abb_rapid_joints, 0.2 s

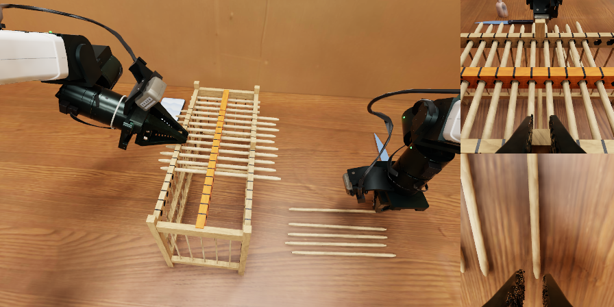R joints -14 108 68 -47 1 -107, 328 -338 37, 4 -2 -100, 100 4 4, 14. L joints -3 110 83 -62 66 89, 351 80 187, -4 -91 -42, -100 4 0, 12. Camera 23 -31 523, 66 3 -75, 7 -100 2
T_ROB_R: MoveAbsJ [-14.2,108.0,68.0,-47.4,0.6,-107.5], vmax, fine, tool0;
T_ROB_R: g_MoveTo 14.4;
T_ROB_L: MoveAbsJ [-2.8,110.0,83.2,-62.4,65.6,89.1], vmax, fine, tool0;
T_ROB_L: g_MoveTo 12.0;

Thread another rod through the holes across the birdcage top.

T_ROB_R: MoveAbsJ [-14.0,111.1,69.4,-46.9,0.5,-107.8], vmax, fine, tool0;
T_ROB_R: g_MoveTo 14.1;
T_ROB_L: MoveAbsJ [-2.8,111.3,83.9,-63.3,65.3,89.7], vmax, fine, tool0;
T_ROB_L: g_MoveTo 0.0;
